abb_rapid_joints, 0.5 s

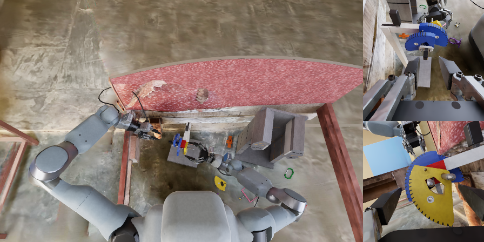R joints -42 41 -35 87 70 33 -46, 397 -8 376, 32 92 22, 93 -26 -27, 90. L joints 118 41 -58 -88 -74 -18 61, 442 143 466, -13 -76 -64, -98 17 -1, 30. Camera 53 30 1549, 40 -1 -91, -1 -100 0
T_ROB_R: MoveAbsJ [-41.7,40.9,-35.4,86.7,70.3,33.2,-45.9], vmax, fine, tool0;
T_ROB_R: g_MoveTo 89.7;
T_ROB_L: MoveAbsJ [118.4,40.6,-58.0,-88.3,-74.1,-18.3,61.3], vmax, fine, tool0;
T_ROB_L: g_MoveTo 30.3;

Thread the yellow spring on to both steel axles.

T_ROB_R: MoveAbsJ [-42.4,39.4,-35.3,86.6,71.0,34.2,-47.4], vmax, fine, tool0;
T_ROB_R: g_MoveTo 91.4;
T_ROB_L: g_MoveTo 30.5;
